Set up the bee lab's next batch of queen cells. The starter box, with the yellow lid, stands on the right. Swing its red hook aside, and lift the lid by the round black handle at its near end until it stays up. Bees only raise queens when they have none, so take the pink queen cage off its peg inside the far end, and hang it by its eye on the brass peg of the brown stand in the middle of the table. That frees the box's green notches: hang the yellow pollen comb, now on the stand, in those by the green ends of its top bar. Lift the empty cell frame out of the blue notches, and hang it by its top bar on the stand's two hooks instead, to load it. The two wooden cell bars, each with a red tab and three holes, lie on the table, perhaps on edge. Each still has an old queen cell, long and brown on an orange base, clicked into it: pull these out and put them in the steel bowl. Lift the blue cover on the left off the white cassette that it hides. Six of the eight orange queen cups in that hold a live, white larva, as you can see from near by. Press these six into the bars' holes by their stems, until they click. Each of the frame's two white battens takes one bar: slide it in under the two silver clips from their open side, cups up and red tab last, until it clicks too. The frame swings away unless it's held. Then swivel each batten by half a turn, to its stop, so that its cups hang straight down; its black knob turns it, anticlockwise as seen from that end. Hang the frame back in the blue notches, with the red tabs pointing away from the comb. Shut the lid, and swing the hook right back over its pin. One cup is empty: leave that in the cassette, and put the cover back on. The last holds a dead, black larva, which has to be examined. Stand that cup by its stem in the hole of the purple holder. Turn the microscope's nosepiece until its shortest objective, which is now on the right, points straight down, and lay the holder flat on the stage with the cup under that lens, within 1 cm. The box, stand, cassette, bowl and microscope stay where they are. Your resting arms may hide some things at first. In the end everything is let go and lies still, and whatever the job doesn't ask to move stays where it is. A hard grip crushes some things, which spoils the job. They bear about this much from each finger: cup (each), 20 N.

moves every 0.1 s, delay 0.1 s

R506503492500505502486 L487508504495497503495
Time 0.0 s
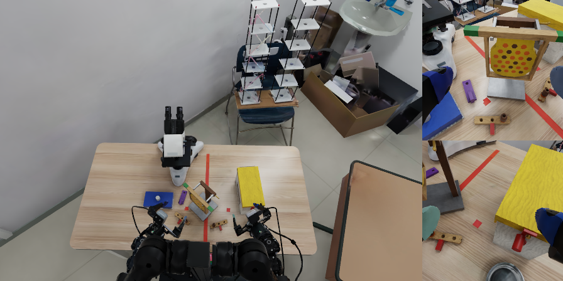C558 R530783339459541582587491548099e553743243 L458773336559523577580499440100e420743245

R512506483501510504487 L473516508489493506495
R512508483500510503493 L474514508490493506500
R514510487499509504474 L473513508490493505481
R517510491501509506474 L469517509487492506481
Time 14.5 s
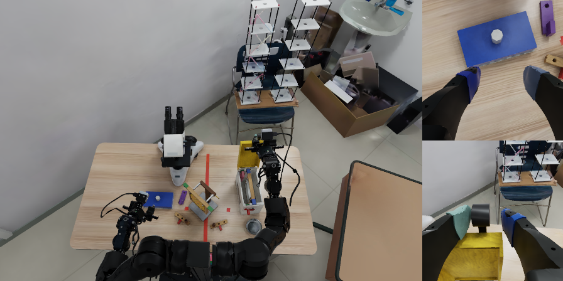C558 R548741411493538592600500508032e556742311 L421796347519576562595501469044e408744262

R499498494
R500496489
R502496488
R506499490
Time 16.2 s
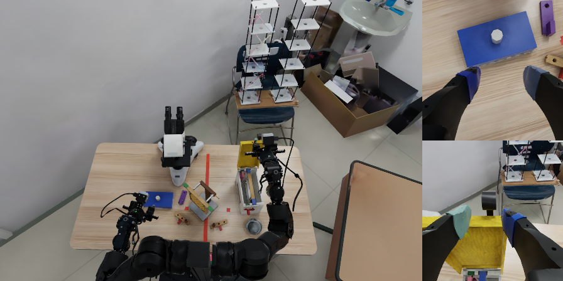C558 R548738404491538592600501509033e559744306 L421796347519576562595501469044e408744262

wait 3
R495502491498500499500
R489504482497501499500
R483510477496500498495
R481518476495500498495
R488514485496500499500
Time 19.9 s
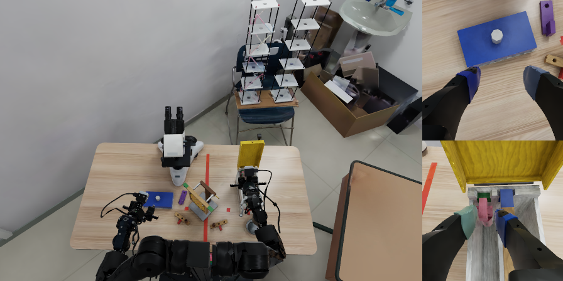C558 R536789384495558581600500507020e553757288 L421796347519576562595501469044e408744262

R498500500
hold
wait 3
R499508505500499501500
R498515510
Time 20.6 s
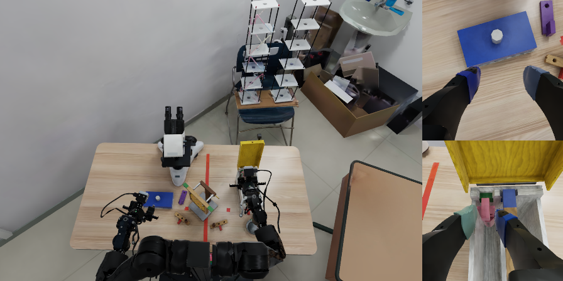C558 R535790384494558581600500508020e552757289 L421796347519576562595501469044e408744262

R499516509499499500500
R499511507
R501505505
R501501502
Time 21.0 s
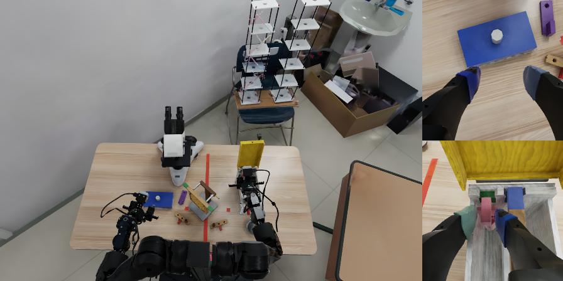C558 R534795387492558581600501509020e550758291 L421796347519576562595501469044e408744262

R502500501500500500480
R502500501500500500480
R502499501500500500490
R502499501500500500490
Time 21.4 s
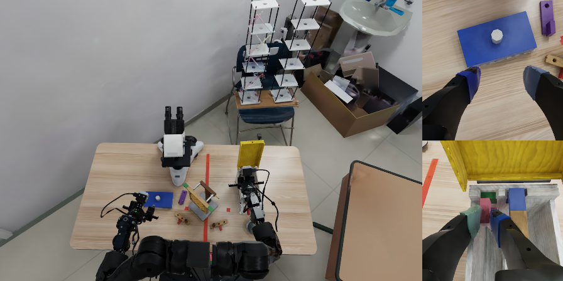C558 R534795387492558581600501510010e550758291 L421796347519576562595501469044e408744262

R502499501500500500490
R502497500
R503494500500501500490
R503496493
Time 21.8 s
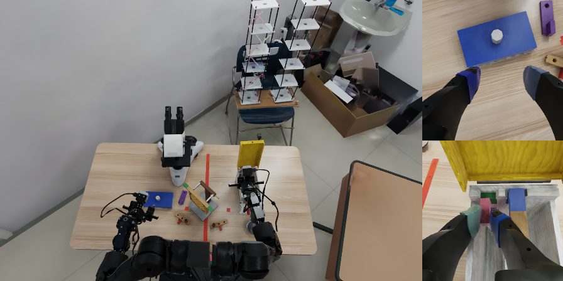C558 R534795387491559581599501510010e550758291 L421796347519576562595501469044e408744262

R504498487
R505499483
R504496484
R504482490
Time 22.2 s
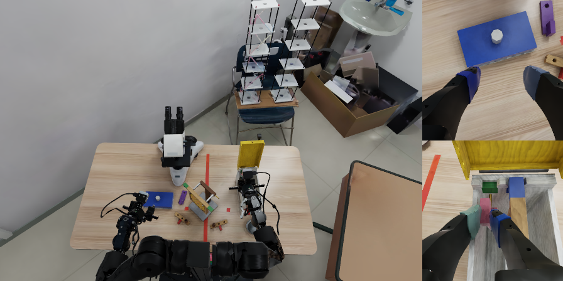C558 R534794382491558581599501510010e552758287 L421796347519576562595501469044e408744262

R503472493
R503458498
R502452500
R501447501
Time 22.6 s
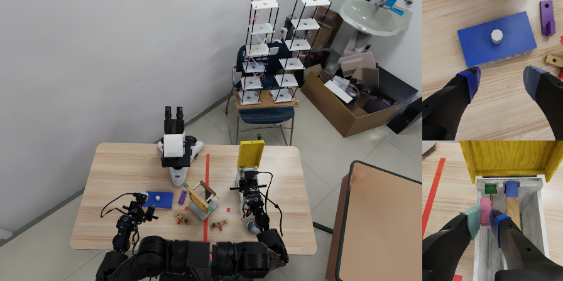C558 R534784379491560579600502510010e555756285 L421796347519576562595501469044e408744262

R501444501503500500490
R492465488503493500490
R485487476503486500490
R486503477500487499490
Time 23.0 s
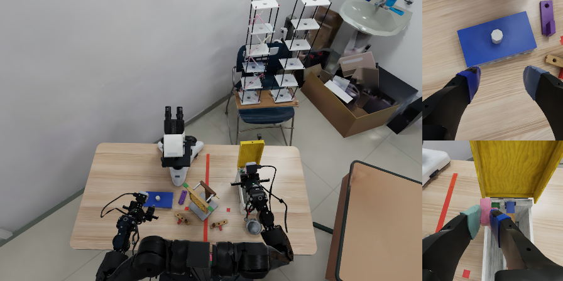C558 R532768376486558580599502516010e559753286 L421796347519576562595501469044e408744262

R487503477500488499490
R484500474501485500490
R487503477500488500490
R488503477501488499490
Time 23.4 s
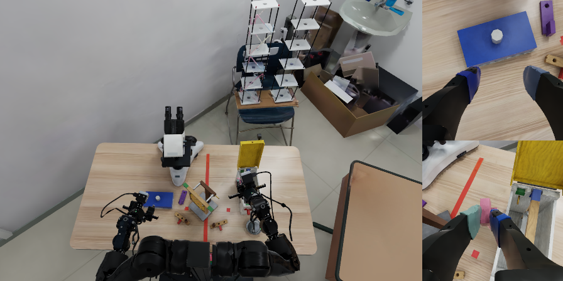C558 R525770366470559575594502535010e563751278 L421796347519576562595501469044e408744262

R483502473501485499490
R486503477500488499490
R486502477500488500490
R483502473501485500490
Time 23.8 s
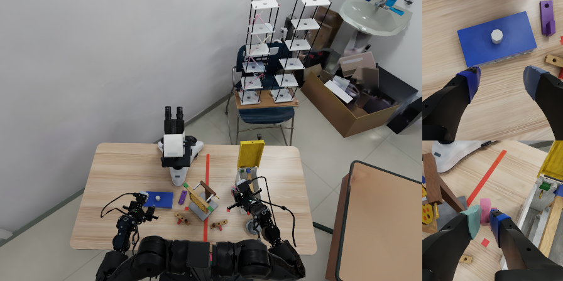C558 R519771357457559569586501552010e565748272 L421796347519576562595501469044e408744262

R486503477500487500490
R487503481500489500490
R487502484501490499490
R487502484500490499490
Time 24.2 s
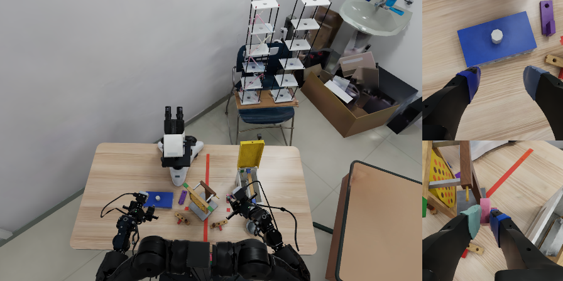C558 R513773348446558560575502566010e567745268 L421796347519576562595501469044e408744262

R489502486500492500490
R494501492500495500490
R494502499
R494501504
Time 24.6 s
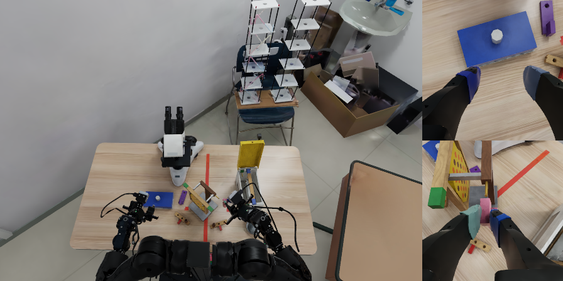C558 R509773344441559555569501573010e568744268 L421796347519576562595501469044e408744262

R495501506
R495501506
R495501507
R494501506501502500490
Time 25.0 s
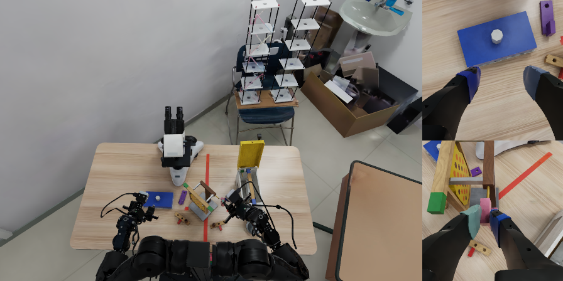C558 R507774346440559554568501574010e567746270 L421796347519576562595501469044e408744262

R496500506
R497500502
hold
hold
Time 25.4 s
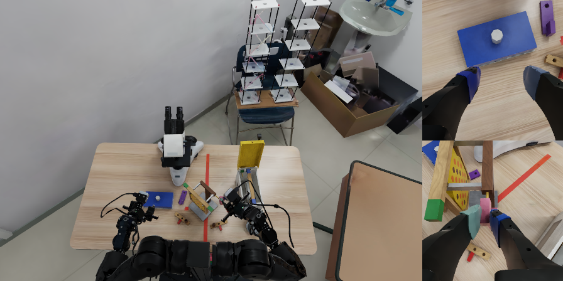C558 R506774347441559555569500573010e565748272 L421796347519576562595501469044e408744262

hold
R497500503496502504490
R494499505493502508490
R493499507496502505490
R493500508
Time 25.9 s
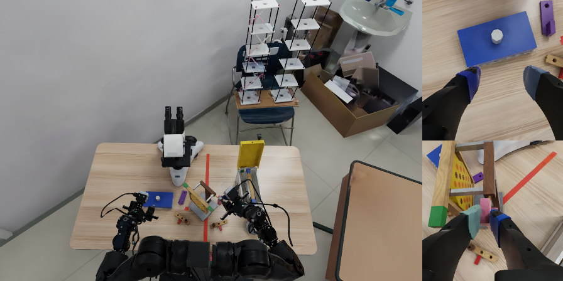C558 R504774348439558554570509571010e564750273 L421796347519576562595501469044e408744262

R492501507
R494502507
R495503505
R496504504
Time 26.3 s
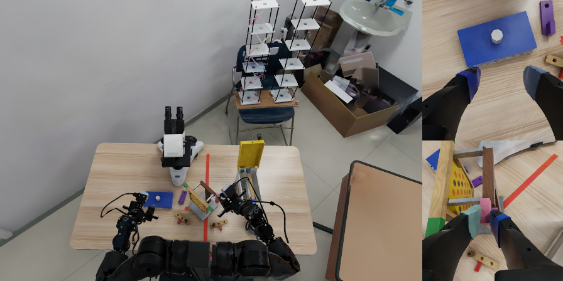C558 R501775351439558554570509571010e562752276 L421796347519576562595501469044e408744262

R498503502500500501517
R499501501500500501517
R500500500500500500513
hold
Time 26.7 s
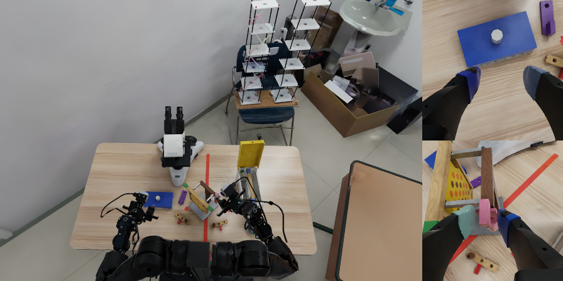C558 R501776352439558554570509570025e561753277 L421796347519576562595501469044e408744262

hold
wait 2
R503492497
R506485495
R509480495
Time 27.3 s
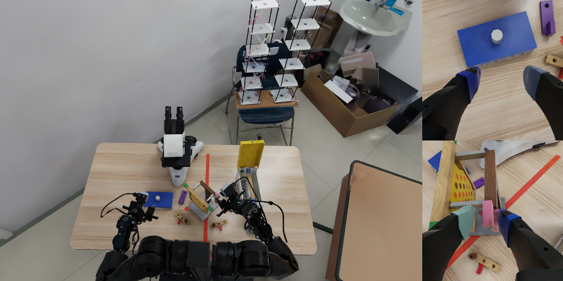C558 R501774351438557553570510571025e561752277 L421796347519576562595501469044e408744262

R509481495
R491489497500499495506
R474498499499498492506
R468498499499497495500
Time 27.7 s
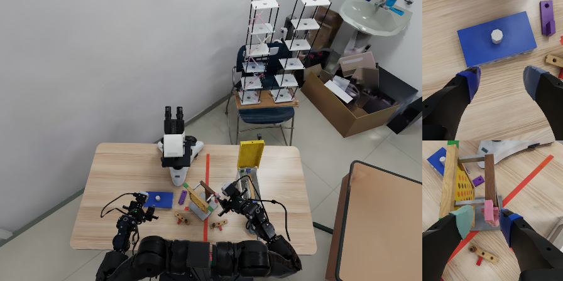C558 R501769350441561553571507570029e562751279 L421796347519576562595501469044e408744262

R470500499499498496500
R473504500499499495500
R473504498498498496500
R483504499499499498500
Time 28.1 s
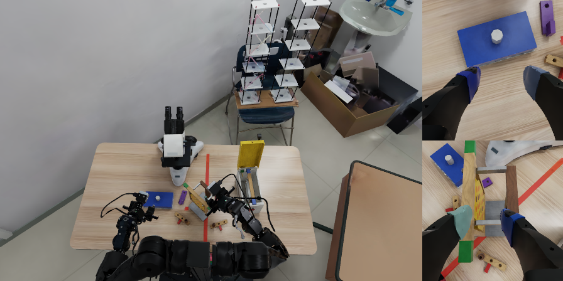C558 R489770350444566550569503572031e554756288 L421796347519576562595501469044e408744262

R488504501499500498500
R490507501498500497500
R489505501499500497500
R492505500
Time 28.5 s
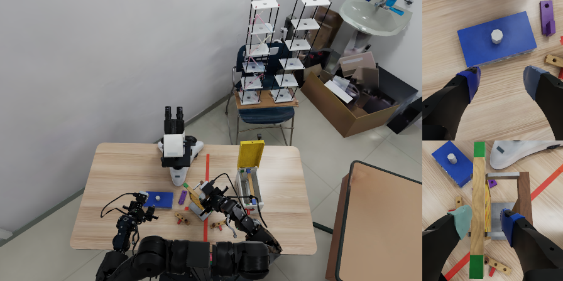C558 R484772350446569549569502573031e550758292 L421796347519576562595501469044e408744262

R492504500499500498500
R494505501
R493504501499500499500
R494504501499501498500
